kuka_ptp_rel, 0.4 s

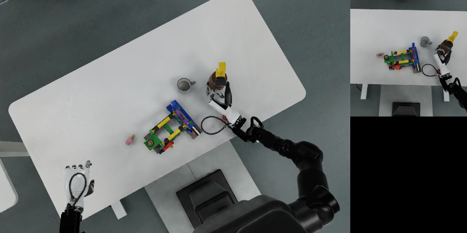R joints 24 -15 33 58 125 17 -36, 505 -245 78, 81 -47 -35, 50 87 -1, 70, tips -69 116 185, -61 196 192, -65 125 143, -84 131 131, -103 137 120. L joints -22 78 -69 -94 97 -24 -15, 417 345 255, 3 -38 -93, 92 -35 18, 52, tips 38 104 195, 40 187 209, 45 124 155, 66 127 146, 87 134 139. Camera 343 54 1395, 9 -5 -99, -48 -88 0

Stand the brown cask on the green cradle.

R: PTP_REL {A1 0.10, A2 0.14, A3 -0.04, A4 -0.28, A5 0.09, A6 0.02, A7 -0.06}
R: GRIP(24.9)
L: GRIP(57.4)
